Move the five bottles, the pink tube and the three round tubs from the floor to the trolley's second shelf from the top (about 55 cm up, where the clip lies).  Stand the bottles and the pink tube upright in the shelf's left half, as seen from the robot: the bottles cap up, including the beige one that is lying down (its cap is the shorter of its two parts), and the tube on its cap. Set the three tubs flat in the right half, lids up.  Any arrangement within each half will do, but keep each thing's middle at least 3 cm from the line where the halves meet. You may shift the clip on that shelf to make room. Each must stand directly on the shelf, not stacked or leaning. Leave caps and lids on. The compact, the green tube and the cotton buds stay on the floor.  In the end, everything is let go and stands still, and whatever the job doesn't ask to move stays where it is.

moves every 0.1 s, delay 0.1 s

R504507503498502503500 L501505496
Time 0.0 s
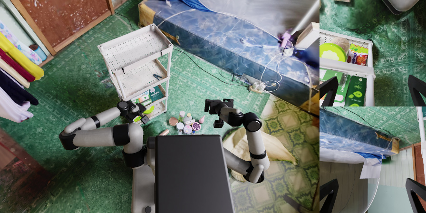C563 R572697360498561579400501497089e612717274 L460766363497600501433499426089e407678299

R509513506496504507500 L503509492499501499500
R514522509493505511500 L500518484497499498500
R515526510492506513500 L497525479496497498500
R516528510492507513500 L489528476497494499500
R515528509492508513500 L484527479499492500500e502495494
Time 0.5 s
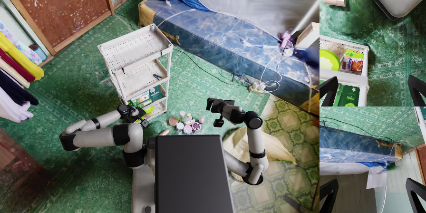C563 R577706364495568573401488504089e611719272 L459773357498600498435498424089e407679298

R513523507494507511500 L484522482499492501500e503493495
R513525507494507511500 L482518491503493502500
R513530508493508513500 L484516498508494501500
R511525506494507510500 L487517488503495500500
R510525506494507510500e495513500 L492511490500497500500
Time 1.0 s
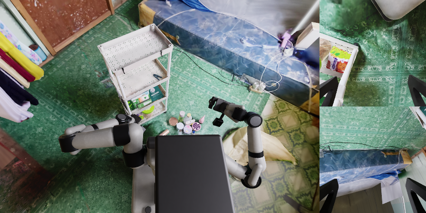C563 R583720368489576564406471519089e610723269 L452784349497600501444499417089e408677295

R511530508493509512500e494516501 L497503499
R511524506495508509500
R510522505496508508500
R509530506494510511500
R507526505495508510500 Le504495503
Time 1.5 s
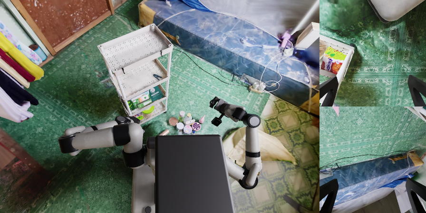C563 R586734371484580558416458534089e607728268 L451786348497600501446499416089e408677295

R507526504495508510500e492515500 Le504495504
R507531506494510512500e490518501 L502496506
R508524505495509508500 L504496508
R508523504496509508500 L503502496
R505531505494511510500 L502502495
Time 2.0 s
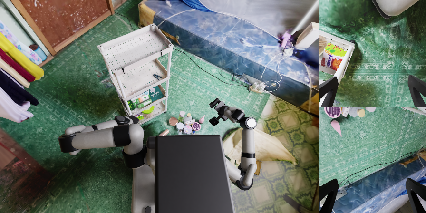C563 R588747373477582552429449549089e604734267 L449786348496600502446499416089e408676295

R505527503495509509500e490514501
R503526502495508509500e488516501 L498500501
R504530504494511510500
R504526503495509507500
R503526501495509507500
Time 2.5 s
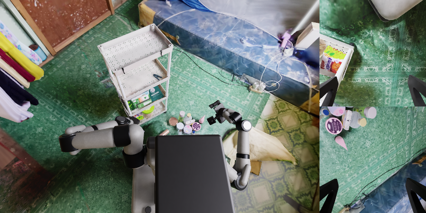C563 R589762374472583548447445564089e600739266 L450786348497600501446499416089e408676295

R501532501494511510500
R501531499494509509500e485515501 Le503496504
R501529499495509508500e483517501 Le503495504
R500532501494511509500 L500497505
R500528500494510508500 L501497505
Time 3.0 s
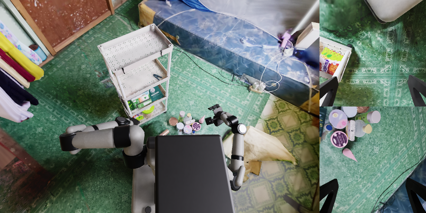C563 R588776374467583544466446577089e595745266 L450786347497600500446499416089e409675296

R499528500495510508500 L500501497
R498532500495511509500 L500502496
R497530498494509508500e484513502
R498529499494510507500e482514502
R496533500494512508500
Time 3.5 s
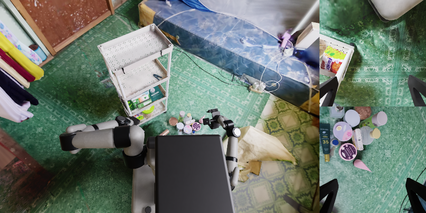C563 R587791374463583542487450586089e589749265 L450786348497600501446499416089e409675296

R497529499495510507500
R497529499495511507500
R495533499494512508500
R493530498495510508500
R495528499495511507500
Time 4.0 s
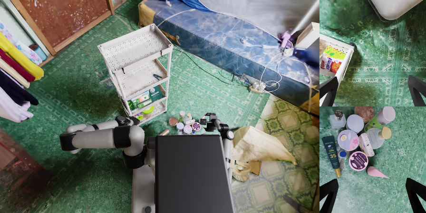C563 R584806373460582540509460591089e582754266 L450786348497600501446499416089e409675296

R494532501494513507500
R492529499494510506500
R493529499494510506500
R493531500494513506500
R491529499495511506500e482509508 Le503496503
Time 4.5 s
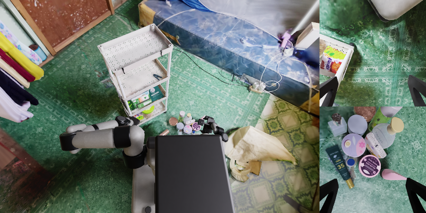C563 R582820372459582540531471591089e576757268 L450786348497600501446499416089e409675296

R491528498495510506500 Le503496503
R490533499493512506500 L500497504
R489527501494511505500 L500498504
R489526500495511505500 L499501497
R491527500495511504500 L500501497
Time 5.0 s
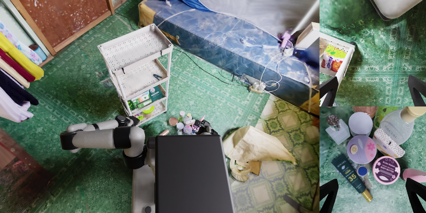C563 R577835371459582539550485585089e569760272 L450786348497600502446500416089e410674297

R489526499494509504500
R491516500496506503500
R495512502497505502500
R494513501497505502500
R493513499497505502500
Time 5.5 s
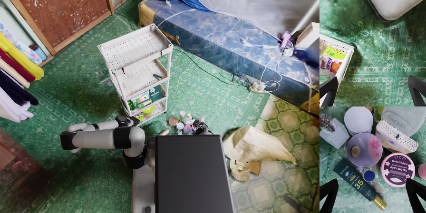C563 R574844370460583538562494578089e564762275 L450786348497600501446499416089e410674297

R494511499498504501500
R495509500498503501500
R495507501
R496506501498502501500
R496506500
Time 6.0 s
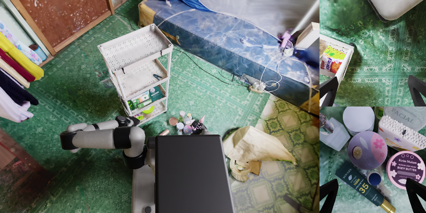C563 R573848370460584538566498575089e562763277 L450786348497600501446499416089e410674297

R496507500498502500500
R496507500
R496504501
R497502501
R498502501
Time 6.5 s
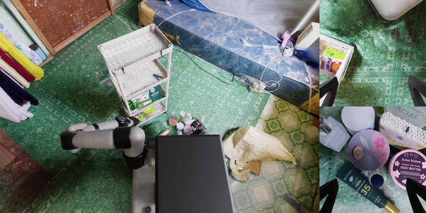C563 R572850369461584537568499573089e561763278 L450786348497600501446499416089e410674297

R498501501
R498501500
hold
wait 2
R495504504502501503500
R490508507505500506500
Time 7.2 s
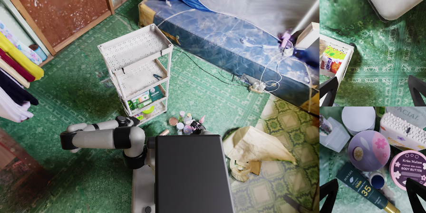C563 R571851370461584537568499573089e561763278 L450786348497600501446499416089e410674297

R491507507506500506500
R497504506505501504500
R500503506505501504500
R500503505504501504500
R501503504504501503500
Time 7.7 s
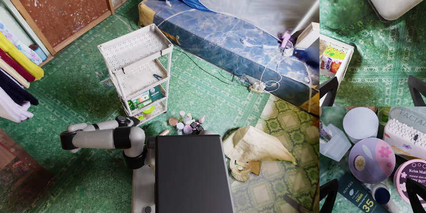C563 R567855371454578543568500573089e562763283 L450786348497600501446499416089e410674297

R502502504504501503500
R502503503503501503500
R502503503503501503500
R502505504503500502500
R501506505
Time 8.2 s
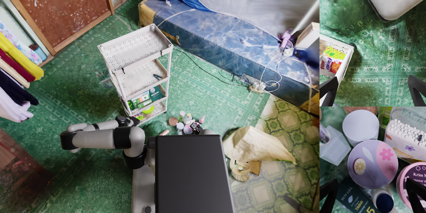C563 R566858372451574546568500573089e563763287 L450786348497600501446499416089e410674297

R497505506
R493505506501498500500
R491504506
R494502507
R495500508
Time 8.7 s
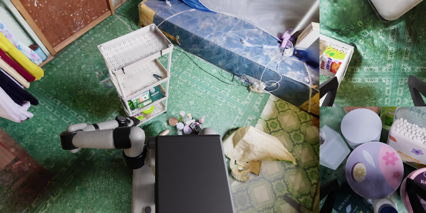C563 R564861374450573546568500574089e564762293 L450786348497600501446499416089e410674297

R494501507
R496501504
R497500504
R496499505
R495500505
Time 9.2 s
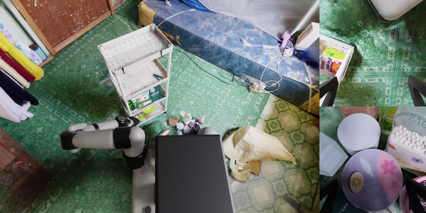C563 R562862376450573547568499574089e564761296 L450786348497600501446499416089e410674297

R495501505
R497501505
R497500505
R498499503
hold
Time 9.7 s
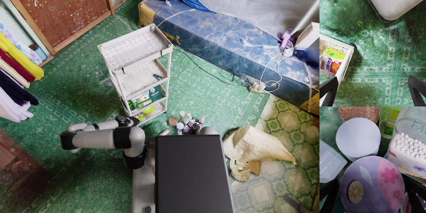C563 R560863378450573547568499574089e564761299 L450786348497600501446499416089e410674297

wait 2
R498501496498500501490
R495503491497500502490
R495503492497500502484
R497503493498500502490
R498502496499500501493
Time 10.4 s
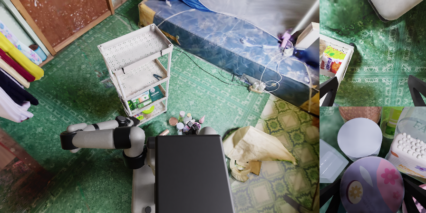C563 R560863377450573546568500573076e563761298 L450786348497600501446499416089e410674297

R498501497499499501493
R498502496499500501493
R498499496499500501460
R498497496
R498495497
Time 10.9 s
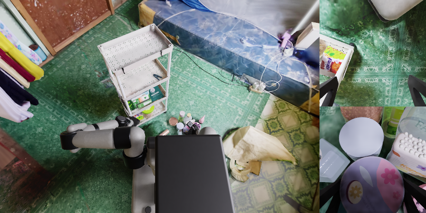C563 R560863376450574545568501574075e563762297 L450786348497600501446499416089e410674297

R499492501500501502490
R499490503
R499490503
R500489502
R500488502
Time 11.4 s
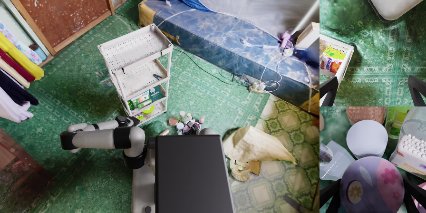C563 R559860375449574544568503574075e562763291 L450786348497600501446499416089e410674297

R504485500503497501490
R508483497505494502490
R510477495506491503490
R510472496507489504490
R503467497508486506490
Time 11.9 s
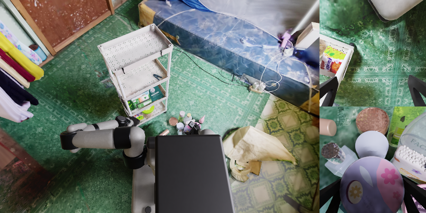C563 R560852374441568543560502580075e564763286 L450786348497600501446499416089e410674297

R501464497509484507490
R502461504509483507490
R501459510509483506490
R498457516509483506490
R494458515508483506490
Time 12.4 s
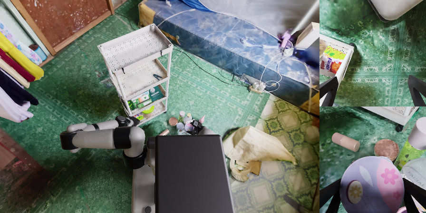C563 R558834373422554531535497594075e571760287 L450786348497600501446499416089e410674297

R490457517506482506490
R490455520505482506490
R489449527504484506490
R487445531503486505490e527482528
R483444531501489504490e529480523
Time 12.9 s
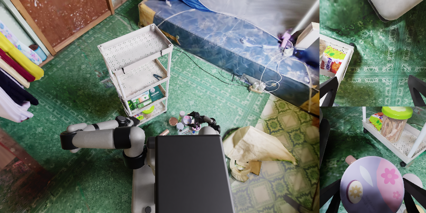C563 R550813381409542508506494600075e578757297 L450786348497600501446499416089e410674297

R487446530500492501490
R487446528498496500490
R479446523497496501490e520482514
R476445518497499501490e524480510
R481445519498504499490
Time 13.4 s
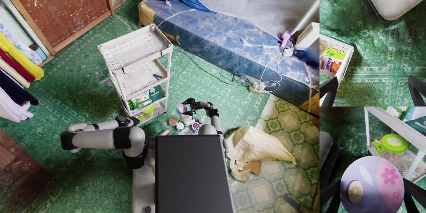C563 R539787392408538495494500600075e587749305 L450786348497600501446499416089e410674297

R481444516499507499490
R477445511498508499490
R475445506498510499490e513490499
R476445505499513499490e510492500
R475445502500514499490
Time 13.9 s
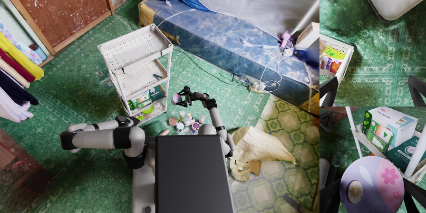C563 R527761398409540506509505599075e593745306 L450786348497600501446499416089e410674297

R474446500500515500490
R473446497501517501490
R473444496503518501490
R476450495504516501490e523471517
R478457495503514501490e554430522
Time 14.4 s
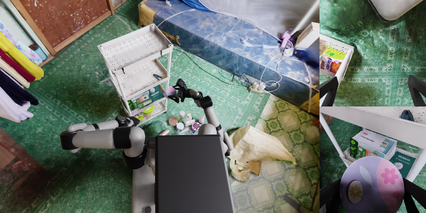C563 R514735396414539532538506592075e592743309 L450786348497600501446499416089e410674297

R490469496502514497490e557413521
R495473499503513496490
R496476499503512497490
R492474498504511498490e511443514
R494473500504510498490
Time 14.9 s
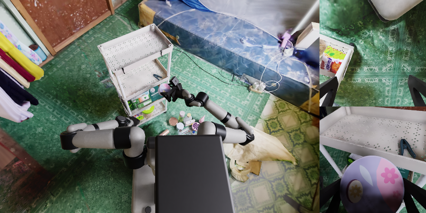C563 R505722392423539550556505583075e609712318 L450786348497600501446499416089e410674297

R493472500505509499490
R493479500504507500490e498475509
R494484499502504500490
R500486503503504500490
R503487504504505498490
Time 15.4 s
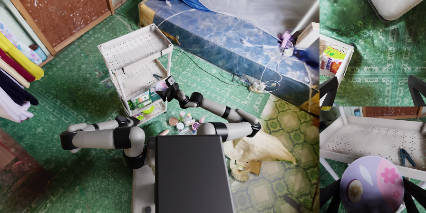C563 R501716390428538558564504577075e608693323 L450786348497600501446499416089e410674297

R503483506505505499490e486435495
R501481505505504499490
R497481504504503500490
R497486502503502499490
R498488502503502499490
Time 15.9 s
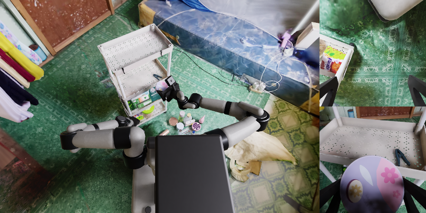C563 R501714390432538563569502573075e603667320 L450786348497600501446499416089e410674297

R498490503e494488498
R499493502
R500494502
R501495502
R501495502
R500496502
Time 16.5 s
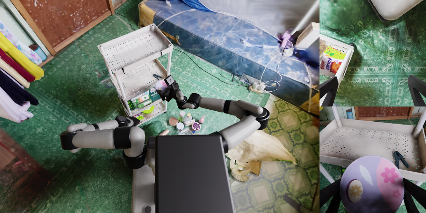C563 R501712390433538564569500572075e600662320 L450786348497600501446499416089e410674297

R500497501
hold
hold
hold
R497498509501501501490
R494497517502502501490
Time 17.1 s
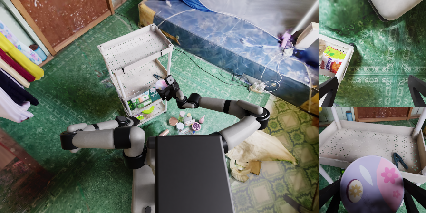C563 R501711391434537565570500571075e599661320 L450786348497600501446499416089e410674297

R487499524502502501490
R479499526501502500490
R476498527e466487523
R475497525501501499490
R476497525
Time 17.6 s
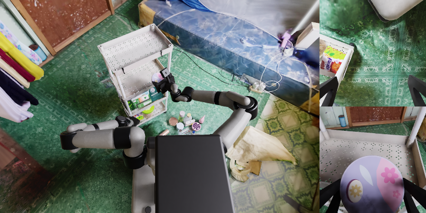C563 R494710405437535570574500567075e587657329 L450786348497600501446499416089e410674297

R475498525500501500490
R477503525498501500490
R478511523497501499490
R478513522495500498490
R478515520494500497490e468501514
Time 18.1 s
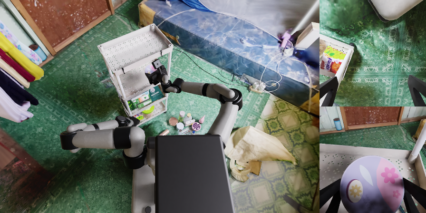C563 R484710418440536572577500564075e574658338 L450786348497600501446499416089e410674297

R477511519494499497490e466498511
R474506518495498497490
R476507518495499497490
R480512518494500497490
R482516515493500497490e468505507
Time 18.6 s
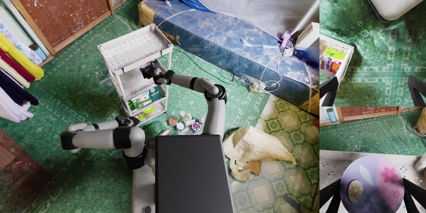C563 R475714430445546570578501562075e560660344 L450786348497600501446499416089e410674297

R483513513494499497490e469502504
R487506505497498497490
R489503505498498498490
R491505507497499498490
R493505506
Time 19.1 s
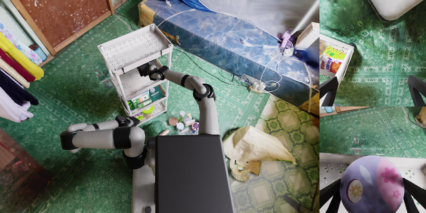C563 R470719436448553567579501561075e548662346 L450786348497600501446499416089e410674297

R492507502497499498490e484500499
R493508502497499498490e483500499
R494507502497498497490
R494504500498498499490
R497505500499499499490
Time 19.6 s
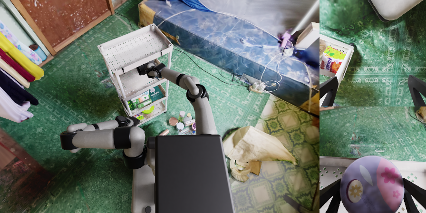C563 R468722438450558565580500561075e542663346 L450786348497600501446499416089e410674297

R499507501499500499490
R500508501498501498490
R501508500
R499505500
R500504500
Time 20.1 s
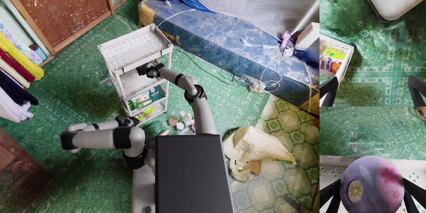C563 R468723439452559564580501560075e540664346 L450786348497600501446499416089e410674297

R500502500
R500503499
R500502499
R500503499
R500502499
hold
R504499501500501499516
R508496503501503499516
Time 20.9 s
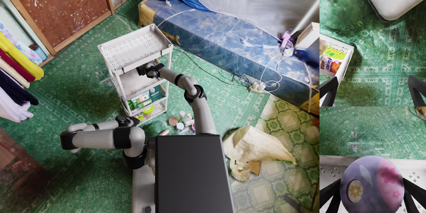C563 R468724439452559564580501560075e540664346 L450786348497600501446499416089e410674297

R511495498501503499514
R511494493
R513494490
R516494490
R517493487
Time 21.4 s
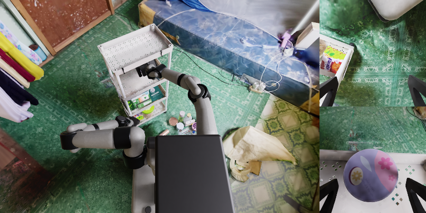C563 R471722435453560565581499559089e545661345 L450786348497600501446499416089e410674297

R518492484
R519494484503500501500
R520496484505498502500
R522499483505498502500
R521499482505498502500
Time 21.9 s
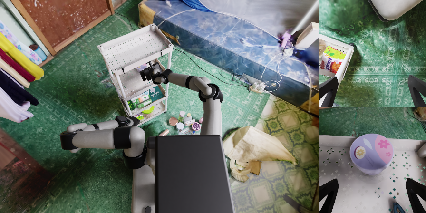C563 R477720426450556566579500561089e555655341 L450786348497600501446499416089e410674297

R519498480504498503500
R519499477504497504500e519487484
R520499475505497504500e519487483
R519498472505496505500
R517497473505495505500
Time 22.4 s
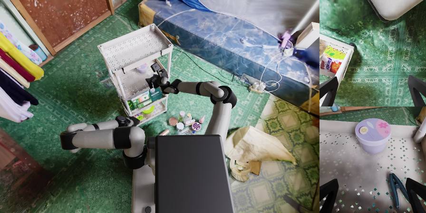C563 R486720414443548567576500565089e566650335 L450786348497600501446499416089e410674297

R518500476504496504500
R516499481504497503500
R509498486503497503500e503492489
R508499489502498502500e500492491
R507498490502498502500
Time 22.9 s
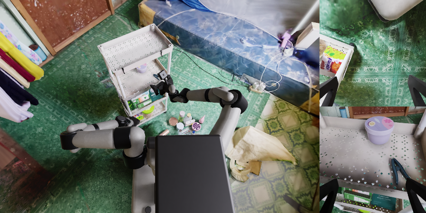C563 R494720405437540566572500569089e573648329 L450786348497600501446499416089e410674297

R503498489501498502500
R507500492501499501500
R505499493
R505500494501499501500
R505500494
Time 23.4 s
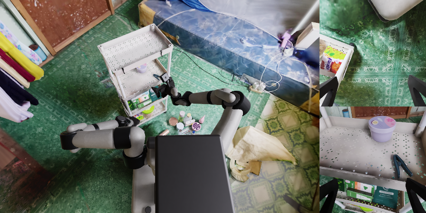C563 R495720401434537565571500571089e574646327 L450786348497600501446499416089e410674297

R505500494501499501500
R504499494
R503500496
R501500498
hold
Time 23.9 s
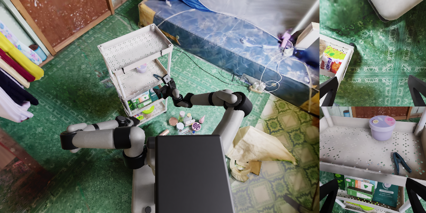C563 R497720399434536565570500571089e576646326 L450786348497600501446499416089e410674297

hold
hold
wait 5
R505504500501497499500
R510509500502495498500
R515515500503492495500
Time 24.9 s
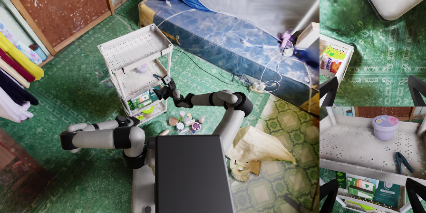C563 R497721398431536563567499574089e576647326 L450786348497600501446499416089e410674297

R516518498504490493500
R518520495505487492500e516513501
R518521494506486491500e520516500
R522523496506487491500
R521523496506486490500
